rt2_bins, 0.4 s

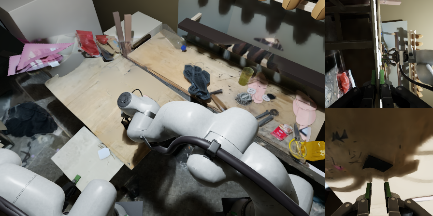R 484 127 34, 18 -24 -95, 77 63 -1, 21. L 195 501 -22, 85 -52 4, -3 3 100, 4. Camera -1 52 1046, 48 1 -88, -3 -100 -2

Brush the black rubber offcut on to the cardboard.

0 128 129 129 128 127 126 190 128 128 128 128 128 128 255
